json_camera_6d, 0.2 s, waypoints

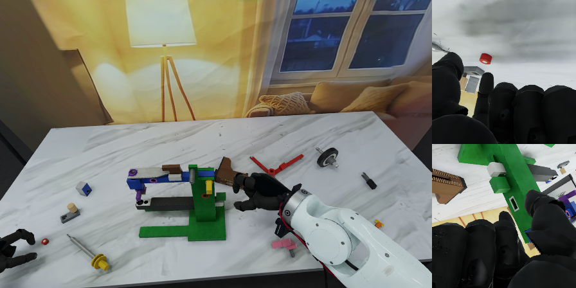R 55 136 600, -89 33 32, 3 74 -67, 27, tips 14 -126 203, 26 -148 199, -1 -111 118, 8 -116 107, 22 -114 97. L -523 301 661, 66 18 73, -58 -50 64, 32, tips -16 136 199, -6 166 192, -10 125 107, -2 127 93, 8 125 80. Camera 704, -2 -72 -70
{"right": {"position": [0.055, 0.136, 0.600], "rotation": [0.456, 0.587, 0.669, 0.031, 0.740, -0.671], "gripper": 0.027, "thumb": [0.014, -0.126, 0.203], "index": [0.026, -0.148, 0.199], "middle": [-0.001, -0.111, 0.118], "ring": [0.008, -0.116, 0.107], "little": [0.022, -0.114, 0.097]}, "left": {"position": [-0.523, 0.301, 0.661], "rotation": [-0.478, 0.850, 0.223, -0.582, -0.497, 0.644], "gripper": 0.032, "thumb": [-0.016, 0.136, 0.199], "index": [-0.006, 0.166, 0.192], "middle": [-0.010, 0.125, 0.107], "ring": [-0.002, 0.127, 0.093], "little": [0.008, 0.125, 0.080]}}

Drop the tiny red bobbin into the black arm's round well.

{"right": {"position": [0.055, 0.136, 0.600], "rotation": [0.456, 0.588, 0.668, 0.031, 0.740, -0.672], "gripper": 0.028, "thumb": [0.015, -0.126, 0.202], "index": [0.026, -0.147, 0.198], "middle": [-0.001, -0.111, 0.118], "ring": [0.008, -0.116, 0.107], "little": [0.022, -0.114, 0.097]}, "left": {"position": [-0.532, 0.298, 0.668], "rotation": [-0.474, 0.851, 0.224, -0.604, -0.500, 0.621], "gripper": 0.031, "thumb": [-0.016, 0.135, 0.199], "index": [-0.006, 0.166, 0.192], "middle": [-0.010, 0.125, 0.107], "ring": [-0.002, 0.127, 0.093], "little": [0.008, 0.125, 0.080]}}
